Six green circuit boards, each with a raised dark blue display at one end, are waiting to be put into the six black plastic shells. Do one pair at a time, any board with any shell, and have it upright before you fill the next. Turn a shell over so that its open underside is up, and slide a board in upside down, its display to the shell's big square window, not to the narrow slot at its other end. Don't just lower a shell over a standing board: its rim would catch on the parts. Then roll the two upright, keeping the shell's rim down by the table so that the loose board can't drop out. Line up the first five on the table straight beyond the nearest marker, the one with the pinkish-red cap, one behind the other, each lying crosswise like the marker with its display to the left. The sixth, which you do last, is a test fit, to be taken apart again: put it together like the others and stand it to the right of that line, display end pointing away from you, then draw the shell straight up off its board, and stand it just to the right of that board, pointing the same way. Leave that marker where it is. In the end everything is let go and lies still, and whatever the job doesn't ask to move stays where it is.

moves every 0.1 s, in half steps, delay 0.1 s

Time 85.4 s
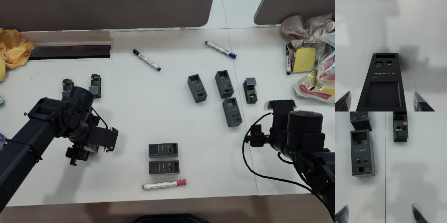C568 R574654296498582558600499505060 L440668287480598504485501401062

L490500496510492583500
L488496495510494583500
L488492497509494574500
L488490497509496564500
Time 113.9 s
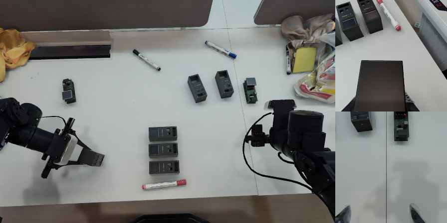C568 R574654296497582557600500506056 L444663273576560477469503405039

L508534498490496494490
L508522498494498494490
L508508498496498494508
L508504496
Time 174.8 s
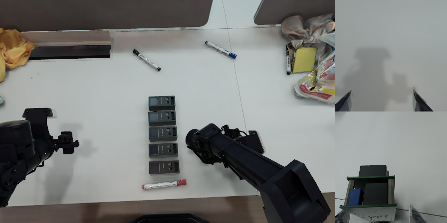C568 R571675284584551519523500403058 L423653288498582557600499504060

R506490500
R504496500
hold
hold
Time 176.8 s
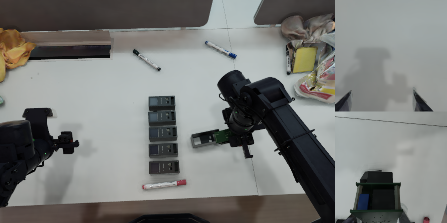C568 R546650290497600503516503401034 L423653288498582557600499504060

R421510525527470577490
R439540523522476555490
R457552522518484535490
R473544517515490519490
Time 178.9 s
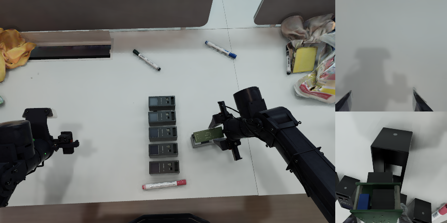C568 R536665293458590513526525407034 L423653288498582557600499504060

R497508486
R495510488498500502490
R494514494
R496518496498500504490
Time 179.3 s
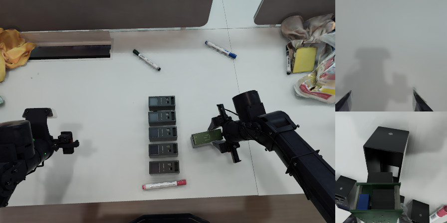C568 R535667292458590513526525407034 L423653288498582557600499504060

R494518496
R494516500488502501490
R498514504480504497490
R498510502474504497490
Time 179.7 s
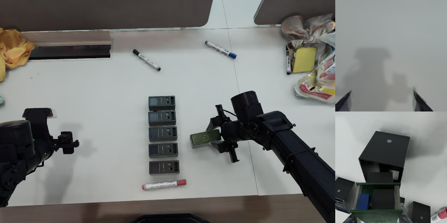C568 R534669292457590508526521406034 L423653288498582557600499504060

R500510500472504495490
R502512498470504495490
R504514496470504493490
R504520492478504495490
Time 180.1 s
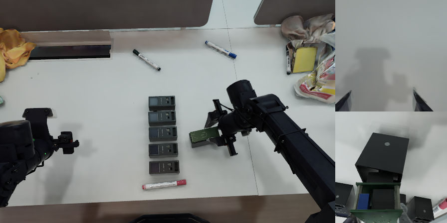C568 R533669294458591496524507403034 L423653288498582557600499504060

R506524490486502497490
R504524492492502500490
R502520494
R500518498496500504490
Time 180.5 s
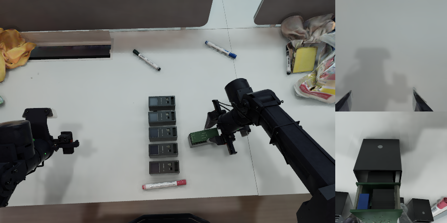C568 R534672294458591493523503403034 L423653288498582557600499504060

R500518496494500504490
R502514496
R500508494
R500506494
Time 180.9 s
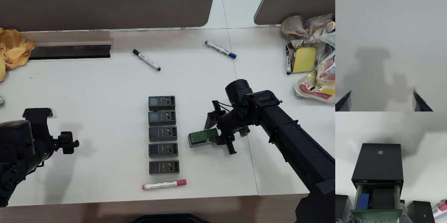C568 R534673294457590491523502403034 L423653288498582557600499504060

R500506494
R500506494
R500506494
R500504494
R500502496
hold
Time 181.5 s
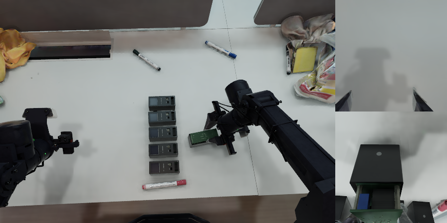C568 R534674294457590491523501403034 L423653288498582557600499504060

hold
hold
hold
R502500500500500500528
R502500500500500500528
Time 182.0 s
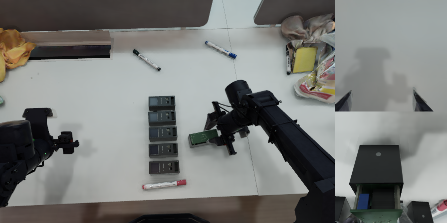C568 R534674293457590490523501403038 L423653288498582557600499504060

R500500500500500500523
R500500502502500498505
hold
hold
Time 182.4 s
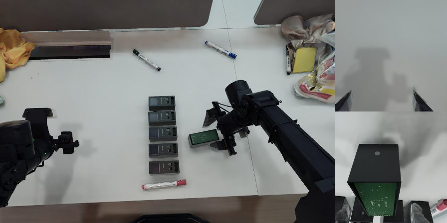C568 R534674293456589490523500403061 L423653288498582557600499504060

hold
R510516504498502508500
R518530507495502518500
R520532509495502524500
R514526507497500522500
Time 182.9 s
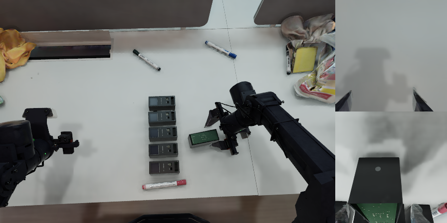C568 R537678295450586489521500402061 L423653288498582557600499504060

R502512504499498514460
R498504500500498508460
R496498500500500504460
R496500500498500504461
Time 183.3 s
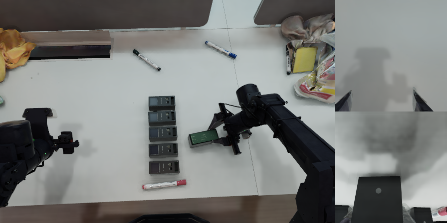C568 R538680295446583489522501402039 L423653288498582557600499504060

R496478498496500498461
R496454496494500494461
R502442492490498466490
R507440486483498441490
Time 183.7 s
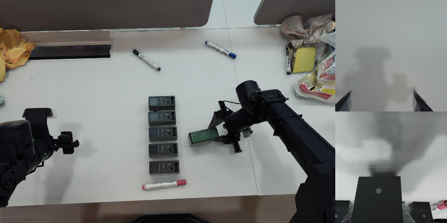C568 R538673296453587486522497403039 L423653288498582557600499504060

R511458480481496425490
R519478475482496419490
R525484477498496418490
R527482481512494420490
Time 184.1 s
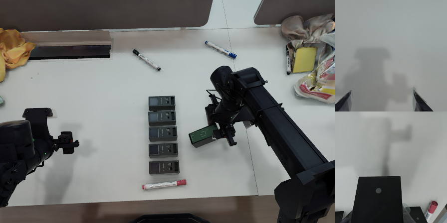C568 R538667294498598480522481404039 L423653288498582557600499504060

R527480489527490423490
R526482495537488426490
R524480499543484428490
R522474505545482428490
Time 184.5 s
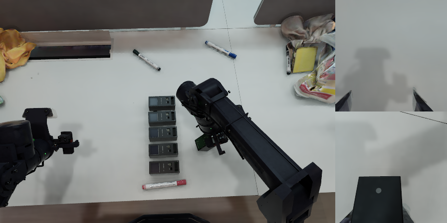C568 R540665291543590501525489404039 L423653288498582557600499504060

R522480509543478430490
R522492507539474430490
R518510507528480447490
R512518511522486465490
